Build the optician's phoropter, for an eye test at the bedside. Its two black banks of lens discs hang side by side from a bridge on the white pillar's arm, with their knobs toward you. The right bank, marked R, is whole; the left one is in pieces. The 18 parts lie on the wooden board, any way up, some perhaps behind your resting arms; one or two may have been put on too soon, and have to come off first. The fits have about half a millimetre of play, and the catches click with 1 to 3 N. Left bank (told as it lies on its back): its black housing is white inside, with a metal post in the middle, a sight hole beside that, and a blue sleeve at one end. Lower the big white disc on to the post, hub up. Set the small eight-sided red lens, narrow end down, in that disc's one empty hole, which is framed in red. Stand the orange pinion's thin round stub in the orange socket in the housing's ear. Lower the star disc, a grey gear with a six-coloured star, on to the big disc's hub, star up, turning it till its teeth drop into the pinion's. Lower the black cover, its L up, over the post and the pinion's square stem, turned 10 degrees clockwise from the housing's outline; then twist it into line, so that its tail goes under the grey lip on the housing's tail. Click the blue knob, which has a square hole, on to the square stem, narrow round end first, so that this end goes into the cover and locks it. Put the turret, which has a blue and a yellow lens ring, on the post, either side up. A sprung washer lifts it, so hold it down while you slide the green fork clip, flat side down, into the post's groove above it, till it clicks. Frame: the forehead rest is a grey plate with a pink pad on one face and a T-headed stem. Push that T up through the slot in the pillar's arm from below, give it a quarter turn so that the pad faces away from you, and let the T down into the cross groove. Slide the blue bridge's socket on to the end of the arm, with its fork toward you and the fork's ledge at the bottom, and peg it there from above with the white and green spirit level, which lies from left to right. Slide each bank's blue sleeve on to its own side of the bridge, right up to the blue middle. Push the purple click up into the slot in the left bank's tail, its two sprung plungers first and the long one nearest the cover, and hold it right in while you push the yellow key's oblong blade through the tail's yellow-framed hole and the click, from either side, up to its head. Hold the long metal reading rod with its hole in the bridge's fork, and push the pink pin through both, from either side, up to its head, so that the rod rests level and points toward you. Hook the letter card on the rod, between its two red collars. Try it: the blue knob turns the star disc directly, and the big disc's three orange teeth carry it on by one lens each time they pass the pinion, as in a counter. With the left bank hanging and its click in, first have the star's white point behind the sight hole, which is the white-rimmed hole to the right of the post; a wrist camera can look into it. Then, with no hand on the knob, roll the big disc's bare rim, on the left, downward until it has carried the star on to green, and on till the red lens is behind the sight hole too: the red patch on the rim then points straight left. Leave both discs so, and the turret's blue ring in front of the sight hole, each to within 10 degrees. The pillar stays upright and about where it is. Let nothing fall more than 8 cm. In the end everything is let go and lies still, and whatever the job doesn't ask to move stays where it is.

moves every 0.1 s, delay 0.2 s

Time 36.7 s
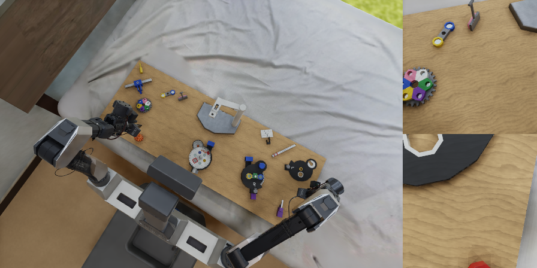C577 R627799241502600500595498469031 L429759322530590531573499432025

R502496501
R502497501
R501498500
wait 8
R501492500
R502484499
R503476497
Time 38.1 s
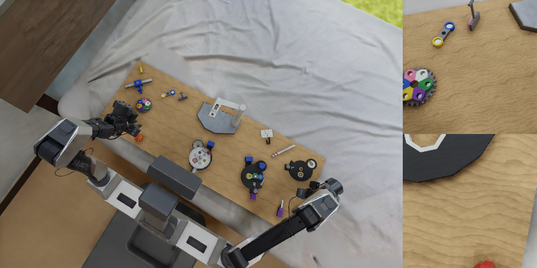C577 R626800240500600500595500469040 L429759322530590531573499432025

R504472496
R506476489
R506481485
R504490488
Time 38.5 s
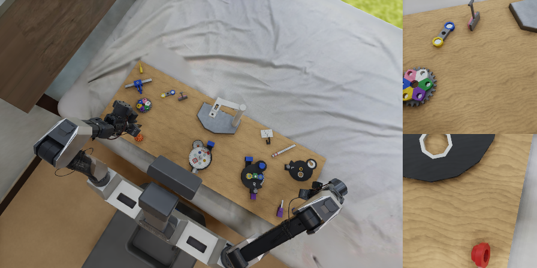C577 R626792239499600500595501470040 L429759322530590531573499432025

R501496494
hold
hold
hold
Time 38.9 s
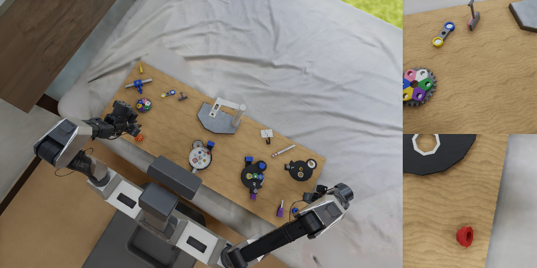C577 R628788236501600500595499469040 L429759322530590531573499432025

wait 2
R500501501500513502500
R500502502500525504500
R502502504499537505500
R500504503499547508500
R500504504498551509500
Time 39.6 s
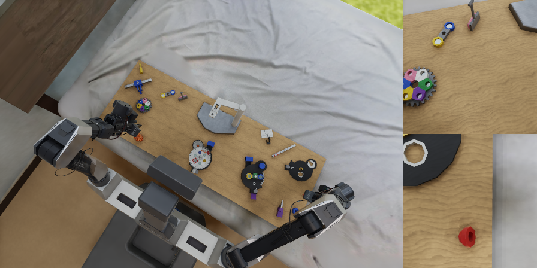C577 R628787237497600501584503445040 L429759322530590531573499432025

R502504503496552509500
R502504503495551509500
R501504503494549509500
R501504502495540508500
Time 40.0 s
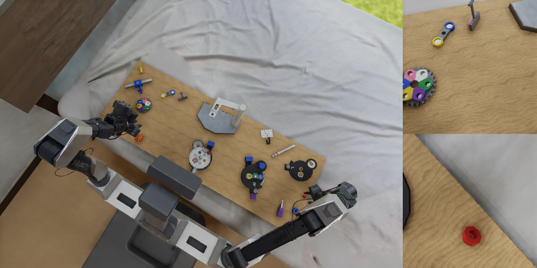C577 R627787239487599504523507403040 L429759322530590531573499432025

R502504501496531507500
R502504499497516504500
R502504498499504501500
R501503499
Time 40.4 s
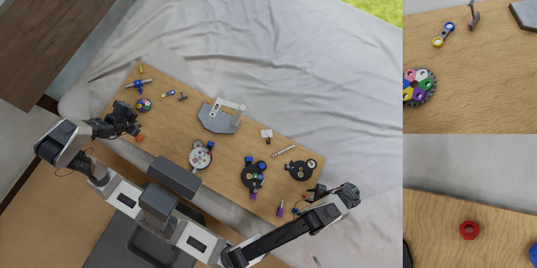C577 R627787241479598507470500405040 L429759322530590531573499432025

R501502499
R501501499
R501502499
hold
R502507499
R504512498
R504518498499500500500
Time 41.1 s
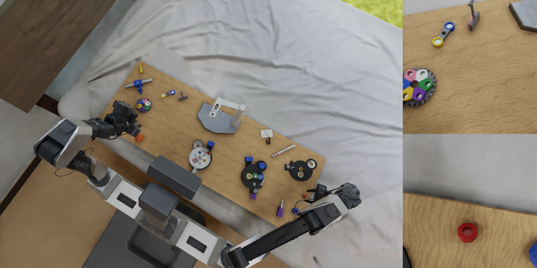C577 R627788240479597507469500405040 L429759322530590531573499432025

R504520498
R502517499
R500514499
R499511500
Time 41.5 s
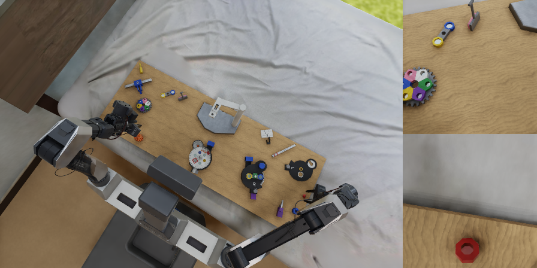C577 R628794240479597507468500405040 L429759322530590531573499432025

R498509501
R498509501
R498507500
R498508501
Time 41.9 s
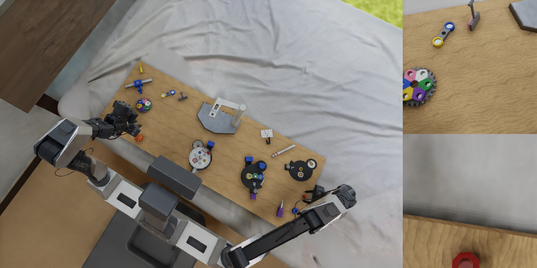C577 R629798239479598507468500405040 L429759322530590531573499432025

R497508501
R497507502
R498504501
R499501501
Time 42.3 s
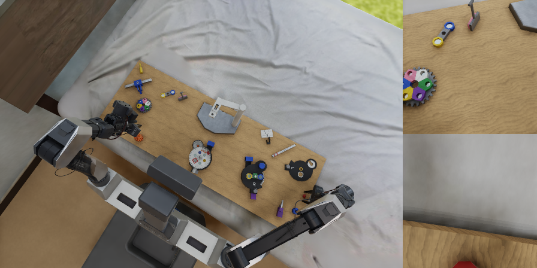C577 R629800239479598507467500405040 L429759322530590531573499432025

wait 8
R500501501
hold
R500502500
R500503500
R500503500
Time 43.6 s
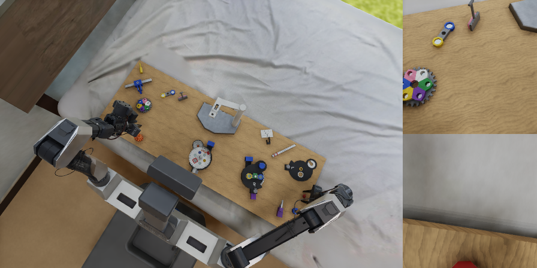C577 R628801239479598507468499405040 L429759322530590531573499432025

R499504500
R499504500
R500504500
R499505499
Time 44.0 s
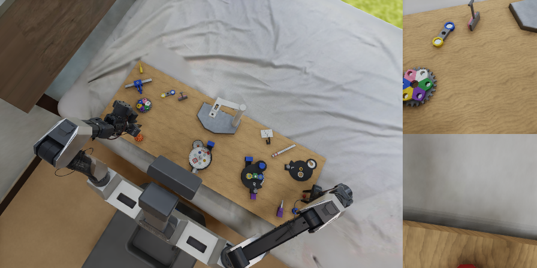C577 R628802240479598507468500405040 L429759322530590531573499432025

R499506499
R500500500
hold
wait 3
R499502499
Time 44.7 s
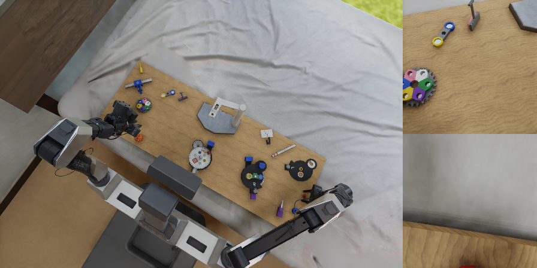C577 R629802240480598507468500405040 L429759322530590531573499432025

R499502499
R499503499
R499503500
R499503500
R499503500
R499503500
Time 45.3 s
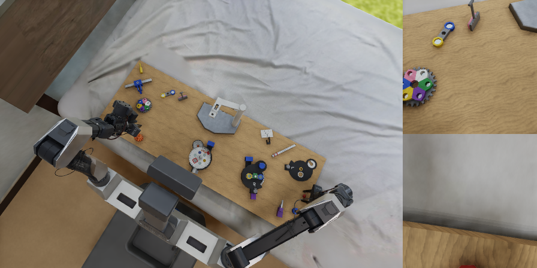C577 R629802240479598507468500405040 L429759322530590531573499432025

R499503500
R499503500
R499503500
R499502500
R499502500
R499502500
R499502500
R500499499
R501496499501500500500
R501495499
R502494498
R502494498
R502494499
R502494499500499499460
R502494499500499499460
R502494500501500499475
R503494500501500499482
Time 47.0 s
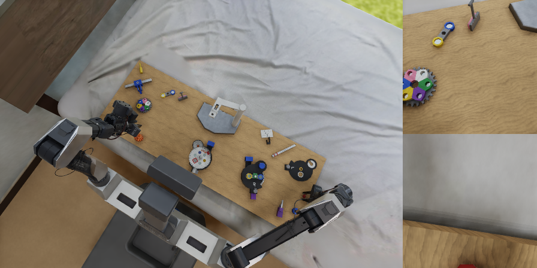C577 R628802240479598507468500405022 L429759322530590531573499432025

R502496500500500499482
R502497500500500499482
R501497501
R502497501
R501499500
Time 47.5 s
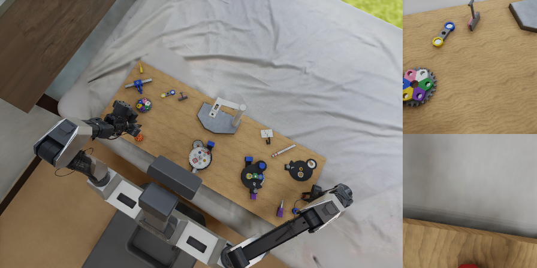C577 R628801240479597507469500405019 L429759322530590531573499432025

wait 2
R500492500
R500485500
R496475503502496500490
R492470507503492500490
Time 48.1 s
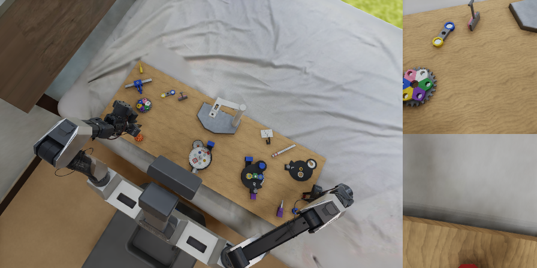C577 R628800239479597507468500405019 L429759322530590531573499432025

R481468513507483499490
R472469519511475498490
R459473526515466497490
R452476532518460496490
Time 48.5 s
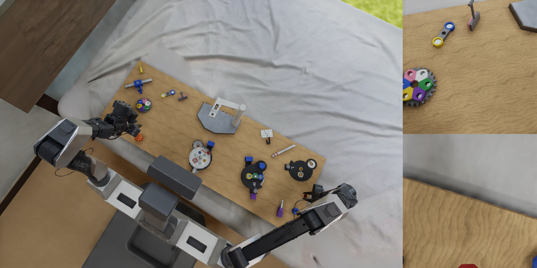C577 R624790241477597509485506401019 L429759322530590531573499432025

R446483533518457496490
R446488533519456496490
R444493533520456496490
R444497532521456495490
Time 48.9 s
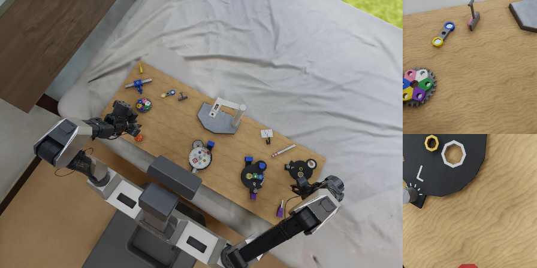C577 R606783252474595519541528413019 L429759322530590531573499432025

R443499532522456495490
R442499531522457496490
R442499531523458495490
R442499531524458495490
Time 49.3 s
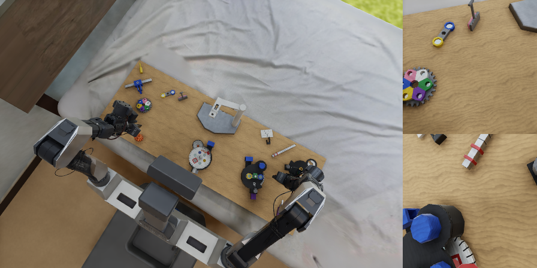C577 R585782264466590528584543466019 L429759322530590531573499432025

R442503530525458495490
R442507530525459495490
R443514528524461496490
R443519526524462496490
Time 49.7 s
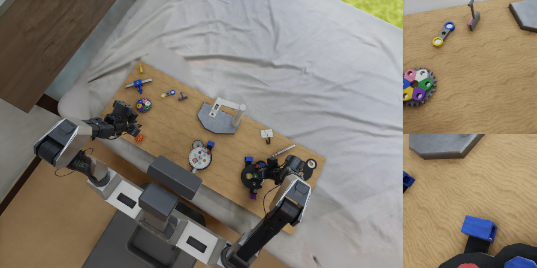C577 R565781277455582535588534534019 L429759322530590531573499432025

R451526521521468497490
R457529518518474498490
R471530511511483499490
R480530506506489500490
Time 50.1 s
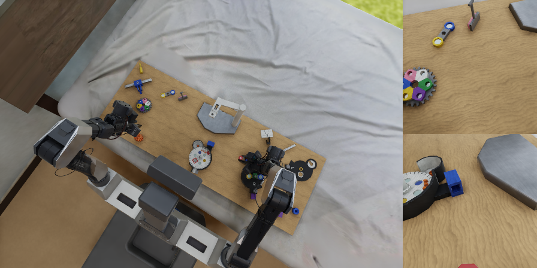C577 R546787287443573537560507579019 L429759322530590531573499432025

R490525502502495501490
R496521500
R498512499
R498506500
